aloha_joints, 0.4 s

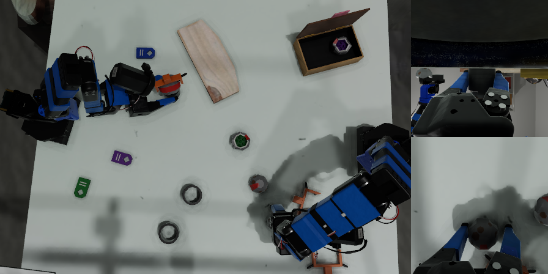R joints -42 41 -5 54 -124, -163 -150 14, -1 0 -100, 99 16 -1, 45. L joints -27 37 69 -81 93, 84 102 17, 30 -86 -41, 94 34 -1, 38. Camera -118 1 722, 16 2 -99, 12 -99 0
[-0.469, 0.639, 1.199, -1.415, 1.624, 0.33, -0.730, 0.711, -0.086, 0.950, -2.159, 0.40]

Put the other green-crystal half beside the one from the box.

[-0.469, 0.638, 1.199, -1.415, 1.624, 0.29, -0.720, 0.681, -0.047, 0.933, -2.151, 0.00]
